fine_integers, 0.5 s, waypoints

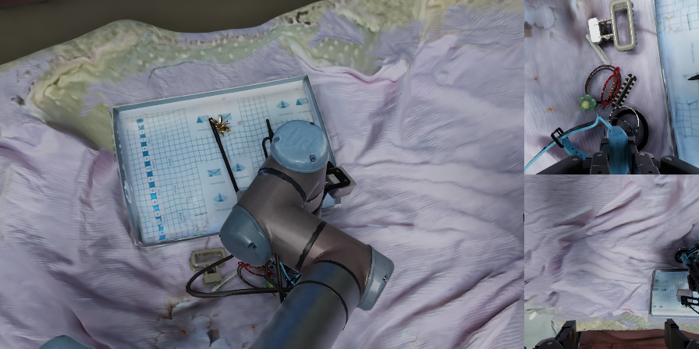R 375 -333 456, 48 2 -88, 0 100 2, 88. L 500 -41 91, -15 1 -99, 98 -13 -15, 21. Camera 126 94 1396, 36 -8 -93, -21 -98 0
37544,-33327,45575,86,26371,299,8759,49968,-4101,9060,-22752,-19998,1574,2076

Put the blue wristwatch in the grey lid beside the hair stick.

37545,-33328,45576,85,26371,298,8760,68991,-8307,10072,-27309,-14878,178,0
